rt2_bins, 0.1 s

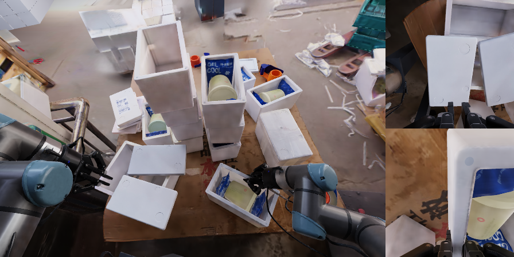R 456 -60 145, 11 56 -82, -95 30 7, 14. L 284 396 383, -1 -38 -93, 100 -3 0, 15. Camera 203 22 919, 50 23 -84, 23 -96 -12

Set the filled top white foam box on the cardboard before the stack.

0 128 128 128 128 128 128 255 128 128 128 128 128 129 212
